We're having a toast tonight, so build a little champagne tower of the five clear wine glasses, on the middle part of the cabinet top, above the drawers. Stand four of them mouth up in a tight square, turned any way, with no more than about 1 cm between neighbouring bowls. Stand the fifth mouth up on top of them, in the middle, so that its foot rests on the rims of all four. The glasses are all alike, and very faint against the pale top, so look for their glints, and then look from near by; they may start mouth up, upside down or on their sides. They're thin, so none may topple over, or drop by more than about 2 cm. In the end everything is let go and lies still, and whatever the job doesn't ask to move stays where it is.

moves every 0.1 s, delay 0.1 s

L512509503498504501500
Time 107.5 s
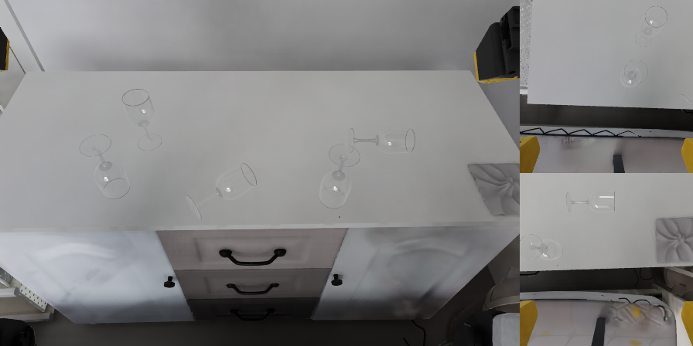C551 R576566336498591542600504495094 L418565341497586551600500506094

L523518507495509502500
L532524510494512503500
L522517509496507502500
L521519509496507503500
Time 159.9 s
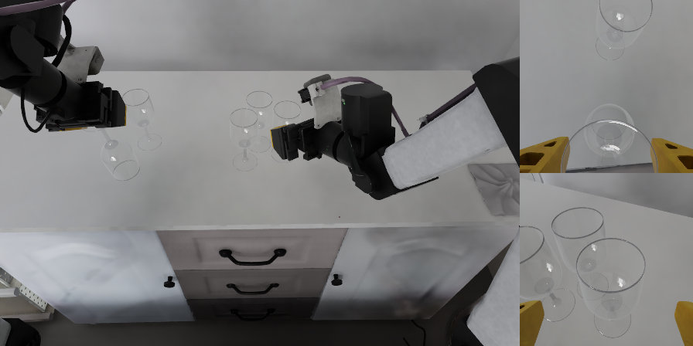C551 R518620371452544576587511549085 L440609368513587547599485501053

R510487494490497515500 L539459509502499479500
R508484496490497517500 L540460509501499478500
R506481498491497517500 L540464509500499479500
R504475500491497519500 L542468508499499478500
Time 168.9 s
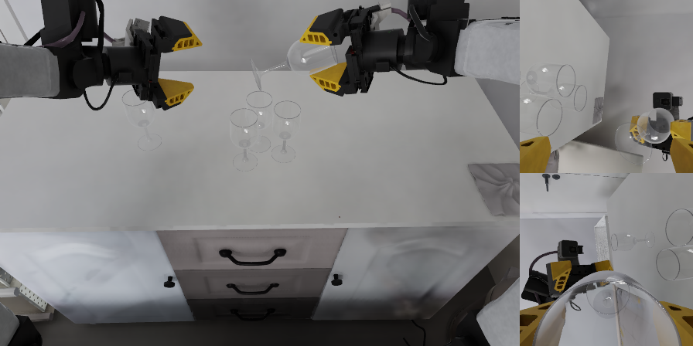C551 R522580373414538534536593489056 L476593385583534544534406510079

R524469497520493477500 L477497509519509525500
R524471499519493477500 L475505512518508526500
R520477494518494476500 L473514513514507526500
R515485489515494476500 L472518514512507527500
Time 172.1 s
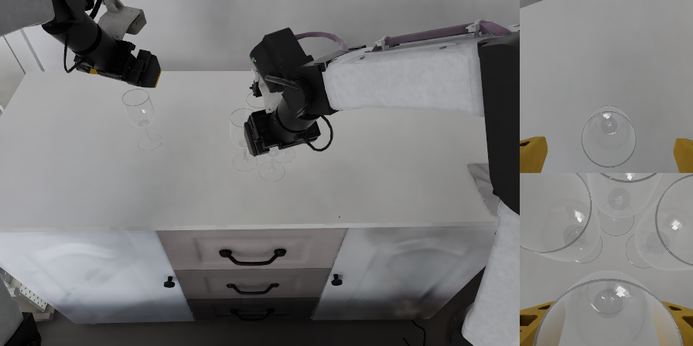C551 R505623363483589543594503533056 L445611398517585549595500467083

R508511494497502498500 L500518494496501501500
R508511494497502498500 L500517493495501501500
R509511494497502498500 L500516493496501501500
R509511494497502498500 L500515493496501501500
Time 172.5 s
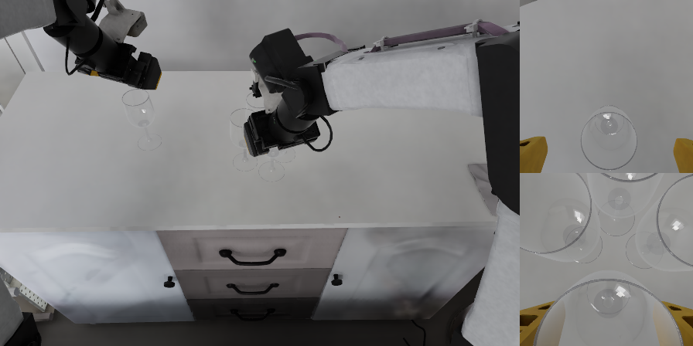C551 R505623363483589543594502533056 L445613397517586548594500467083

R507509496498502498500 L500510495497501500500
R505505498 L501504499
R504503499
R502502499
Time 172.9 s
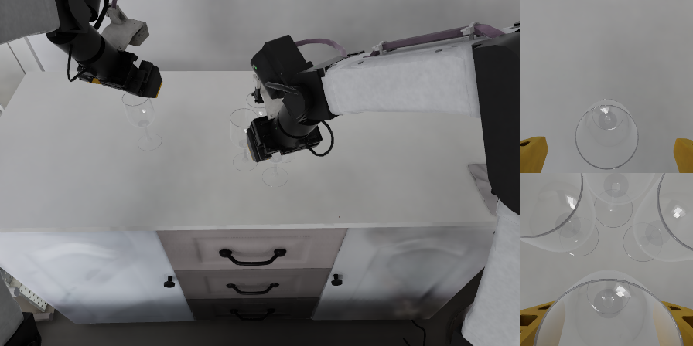C551 R506626361485590541595501532056 L445616396517587546594500466083

hold
hold
hold
R499502503500500501500 L500510500
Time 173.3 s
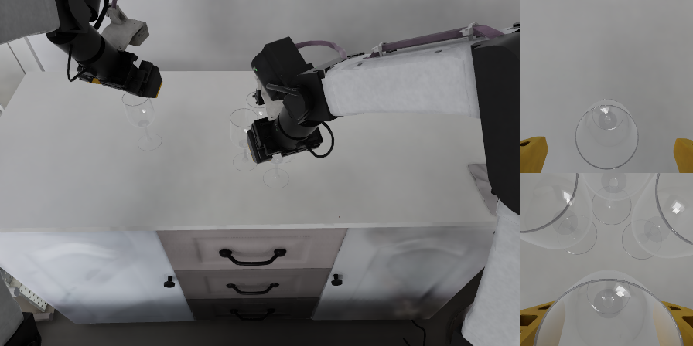C551 R506626361485590541595501531056 L445616396517587546594500466083

R498505506501500502500 L499521500499499500500
R497506507 L499530500499499500495
R498506506 L499532500499499500495
R499505504 L499522500
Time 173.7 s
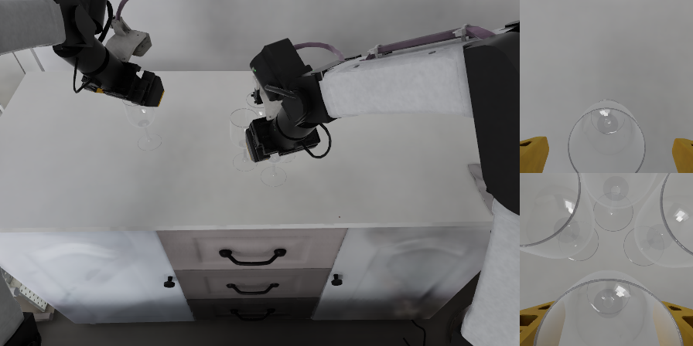C551 R505628363485589542595502531056 L445624396517587546594500466079

R498501506 L499517500500499500492
R498497507 L499513502501499500495
R497495508 L499513501
R497495509 L499514500
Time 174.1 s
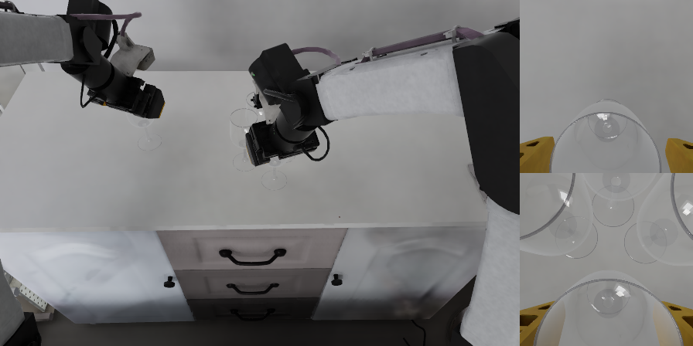C551 R506629363485590542595501531056 L445630396517587546594500466073

R497495509 L499511501
R496495511 L499505502
R495496513 L499501502
R494496514 L499499502
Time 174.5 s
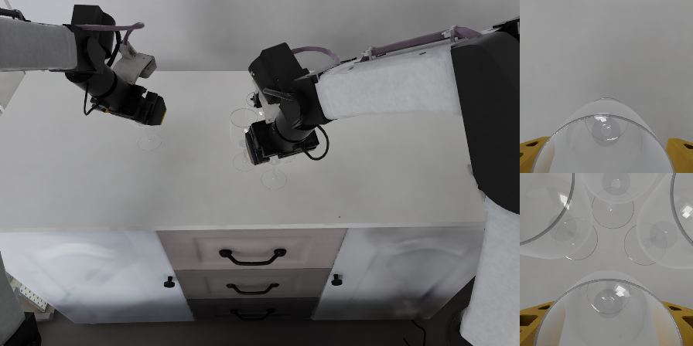C551 R505629364485590542595501531056 L445633395517588545594499466073

R495497513 L499499502
R496498510 L499499502
R497500508
R497500507
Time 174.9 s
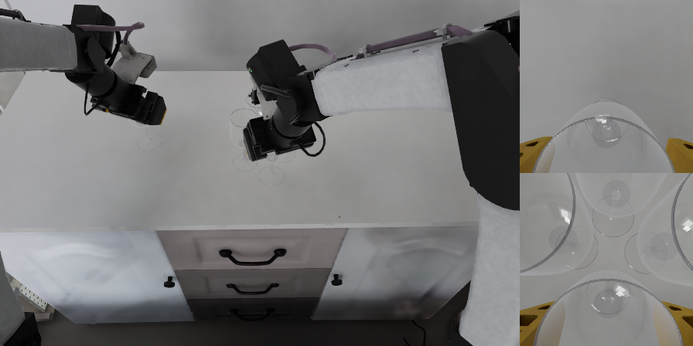C551 R504629366485589542595502531056 L445633396517588545594500466073

R497500507
R498500506
R498500506
R498500506
R498500506
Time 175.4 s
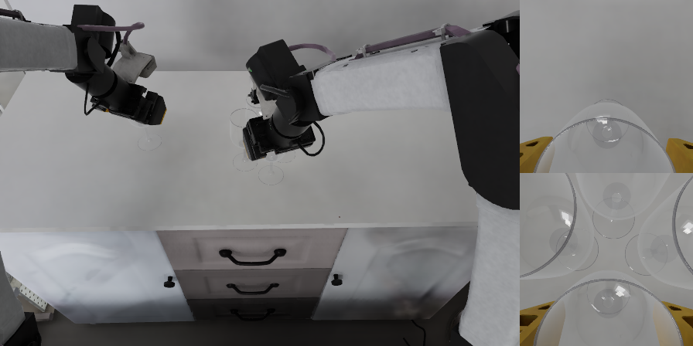C551 R504629367485589543595502531056 L445633396516588545594500467073

R499500504
hold
hold
hold
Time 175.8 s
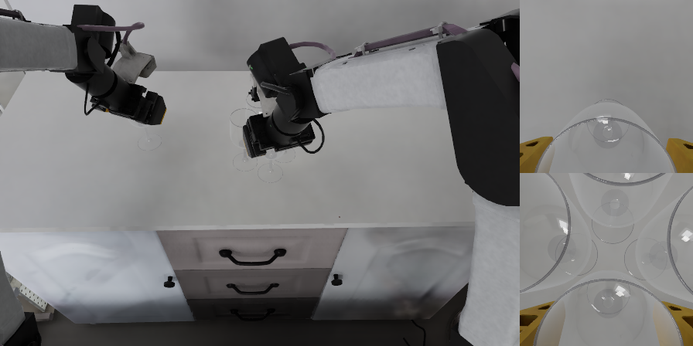C551 R504629367484589543595502531056 L445633396516588546594500467073

hold
hold
R500500500500499500520 L500500500500500500495
R500500500500500500519 L500500500500500500495
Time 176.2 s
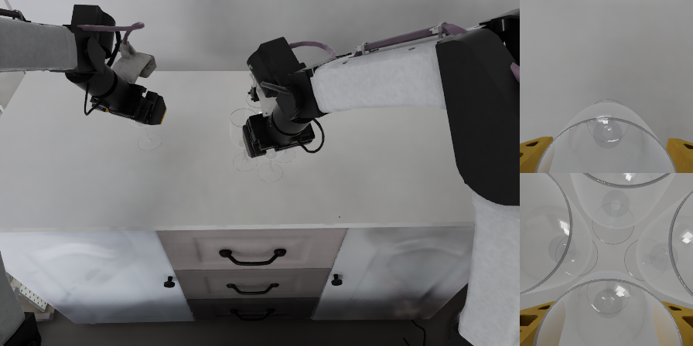C551 R504629367484589542595502531064 L445633396516588546594500467072

R500499499500500501511 L500500500500500500490
R499496500 L500500500500500500490
R499496500 L500500500500500500490
R500496500 L500500500500500500490
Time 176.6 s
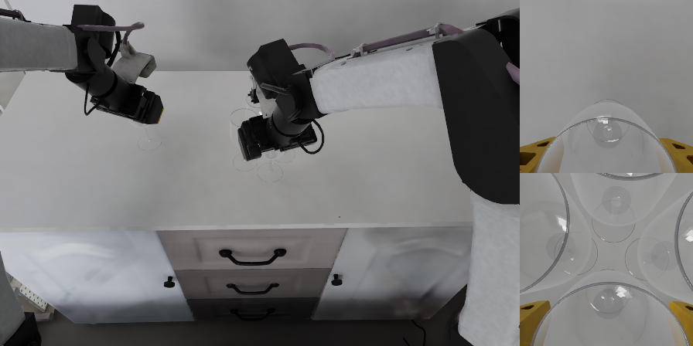C551 R504630367484589542595502532075 L445633396516588546594500467058

R500496500 L500500500500500500490
R500496500 L500500500500500500490
R500496500 L500500500500500500495
R500497500 L500500500500500500495
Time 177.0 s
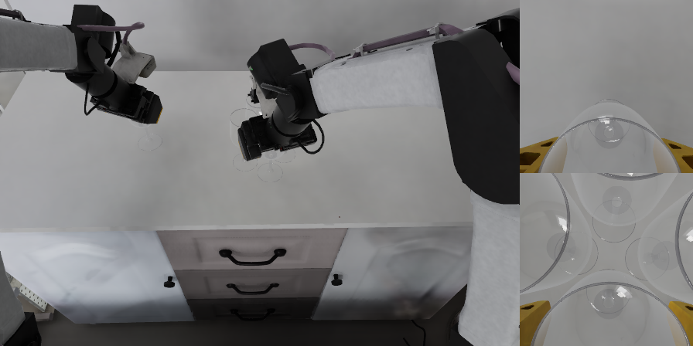C551 R504630367484589542595502532075 L445633396516588546594500467056

R502482494501500500506 L501487500500501500495
R505466488501500500506 L501474500500501500505
R508453485501500501507 L511457499
R508445487503500502505 L521441502504501500500
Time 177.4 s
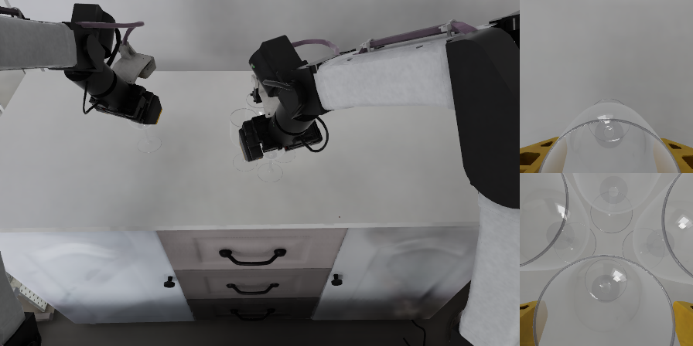C551 R506624364485591539595502532083 L445633393516590540594498467057

R515453494504500502500 L528431507508501499500
R522462500504500502500 L530424510511501499500
R529469502 L527424509511500499500
R521480500 L517441507509500499500
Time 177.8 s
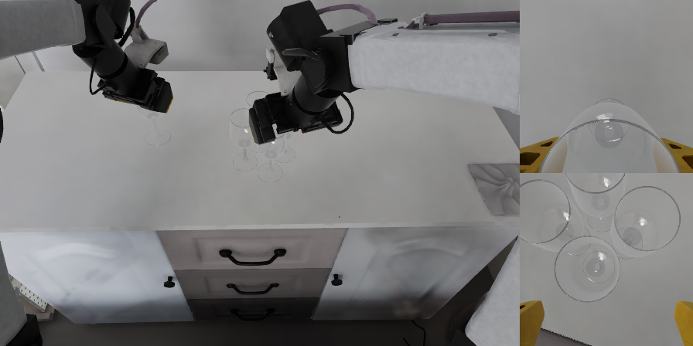C551 R515611363484589543596503529085 L455618392517590539593498464057

R521482498 L517444505508500499500
R525482497500497500500 L518443503507500499500
R533478497 L524437503508500499500
R524482498 L520446505509500499500
